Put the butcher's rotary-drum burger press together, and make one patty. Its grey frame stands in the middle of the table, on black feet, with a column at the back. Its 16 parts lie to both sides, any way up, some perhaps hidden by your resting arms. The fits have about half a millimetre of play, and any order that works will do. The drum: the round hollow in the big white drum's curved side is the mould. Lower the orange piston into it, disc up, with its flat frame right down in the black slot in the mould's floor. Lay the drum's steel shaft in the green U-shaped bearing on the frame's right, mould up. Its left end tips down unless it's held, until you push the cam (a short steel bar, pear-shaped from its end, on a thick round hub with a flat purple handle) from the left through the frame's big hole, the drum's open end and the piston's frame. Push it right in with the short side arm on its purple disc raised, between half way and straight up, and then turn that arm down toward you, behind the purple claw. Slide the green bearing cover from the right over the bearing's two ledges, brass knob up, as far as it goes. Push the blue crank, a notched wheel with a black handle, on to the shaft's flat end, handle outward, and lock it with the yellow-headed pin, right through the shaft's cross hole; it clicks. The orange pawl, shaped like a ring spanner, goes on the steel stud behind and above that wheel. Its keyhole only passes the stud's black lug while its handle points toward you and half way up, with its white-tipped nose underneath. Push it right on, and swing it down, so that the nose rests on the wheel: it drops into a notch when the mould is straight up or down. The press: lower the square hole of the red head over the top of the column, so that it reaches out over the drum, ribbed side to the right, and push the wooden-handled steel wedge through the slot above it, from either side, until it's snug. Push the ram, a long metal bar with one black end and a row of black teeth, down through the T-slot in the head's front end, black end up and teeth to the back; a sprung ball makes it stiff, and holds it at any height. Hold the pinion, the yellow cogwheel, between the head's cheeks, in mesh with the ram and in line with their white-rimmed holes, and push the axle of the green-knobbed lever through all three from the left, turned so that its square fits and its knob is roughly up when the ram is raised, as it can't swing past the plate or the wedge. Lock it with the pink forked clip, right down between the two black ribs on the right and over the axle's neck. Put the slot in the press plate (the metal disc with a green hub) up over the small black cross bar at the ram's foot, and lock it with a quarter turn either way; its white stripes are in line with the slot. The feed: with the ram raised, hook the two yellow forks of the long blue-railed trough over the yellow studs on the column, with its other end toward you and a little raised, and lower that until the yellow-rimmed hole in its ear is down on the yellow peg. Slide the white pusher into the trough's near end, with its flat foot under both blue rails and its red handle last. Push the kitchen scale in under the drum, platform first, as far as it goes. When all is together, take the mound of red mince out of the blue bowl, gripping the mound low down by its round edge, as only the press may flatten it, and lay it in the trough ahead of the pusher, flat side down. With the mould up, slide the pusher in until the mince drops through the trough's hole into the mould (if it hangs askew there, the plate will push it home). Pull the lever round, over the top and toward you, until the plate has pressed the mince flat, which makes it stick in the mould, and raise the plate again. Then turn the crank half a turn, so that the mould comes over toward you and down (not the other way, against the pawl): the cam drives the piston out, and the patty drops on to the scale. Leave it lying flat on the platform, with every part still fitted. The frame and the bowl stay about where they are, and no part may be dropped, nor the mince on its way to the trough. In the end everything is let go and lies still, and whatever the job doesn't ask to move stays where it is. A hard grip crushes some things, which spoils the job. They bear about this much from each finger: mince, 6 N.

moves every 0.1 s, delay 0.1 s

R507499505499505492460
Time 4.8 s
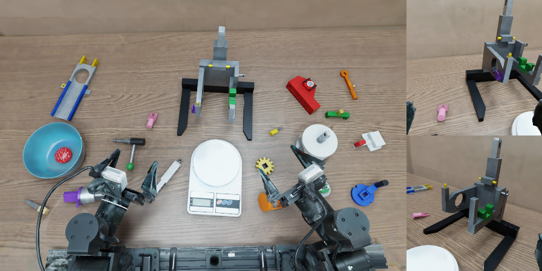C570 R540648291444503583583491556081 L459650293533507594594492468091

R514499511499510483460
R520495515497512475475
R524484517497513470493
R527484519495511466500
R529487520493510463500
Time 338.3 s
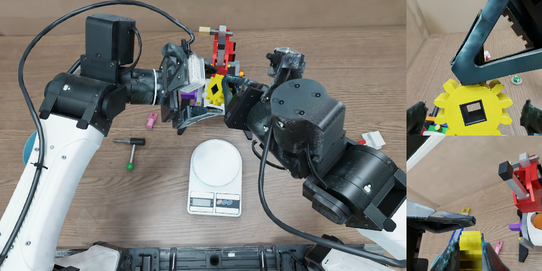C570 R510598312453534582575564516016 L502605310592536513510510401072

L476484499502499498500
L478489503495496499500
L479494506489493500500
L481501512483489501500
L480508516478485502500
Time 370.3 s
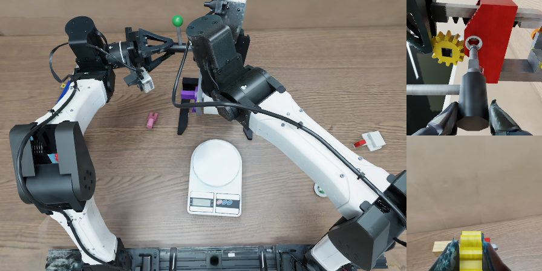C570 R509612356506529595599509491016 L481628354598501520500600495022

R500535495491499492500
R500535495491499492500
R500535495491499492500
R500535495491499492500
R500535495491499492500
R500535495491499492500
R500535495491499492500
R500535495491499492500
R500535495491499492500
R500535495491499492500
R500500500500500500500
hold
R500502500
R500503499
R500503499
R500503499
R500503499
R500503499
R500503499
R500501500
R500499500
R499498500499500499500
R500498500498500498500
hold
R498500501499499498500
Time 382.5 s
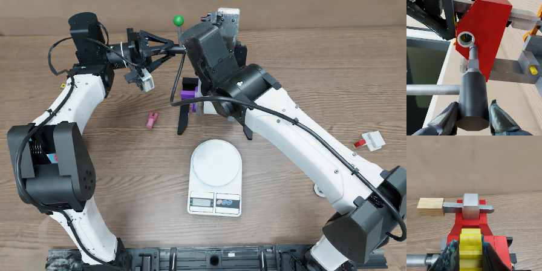C570 R509623352506547588600499493016 L481631355598505520499598482022

R499497508497500502500 L501490497499501500500
R499496509497500502500 L501490496498501500500
R499496509497500502500 L501491496
R499496509 L501491496
R499497509498500502500 L501491496
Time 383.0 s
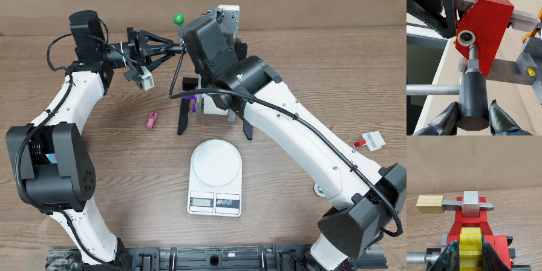C570 R509623353506552585600499493016 L480631355598506520498598480022

R499497509498500502500 L501491496
R499497509498501502500 L501491496
R500497508498501501500 L501491496
R500498505 L501492496
R499500504 L501492496
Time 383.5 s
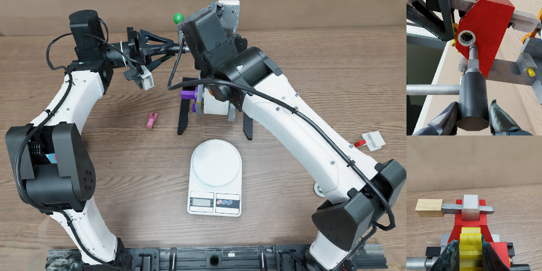C570 R509621354507554584600499493016 L481630355598506520498598479022

R499502504 L501492496
R500502504 L501493497
R499503502 L500497498
R499503501
R499503501
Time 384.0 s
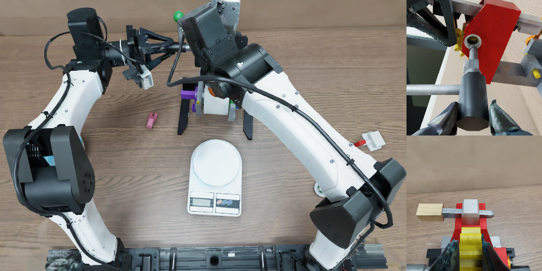C570 R509621355507554584600499492016 L481628355598506520498598480022

R499503500
R499502500
hold
hold
hold
R499501500499499501490
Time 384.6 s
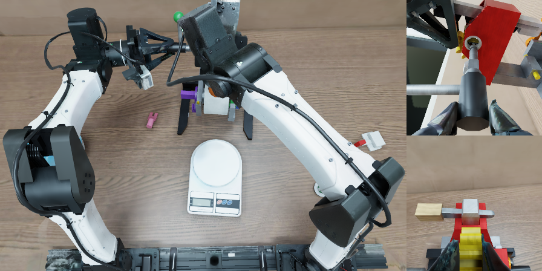C570 R509622355507554584600499492016 L481628354598506519498598480022

R499501500498499501490
hold
R499500500498499501490
R499500500497500501490
R499500500497500501490
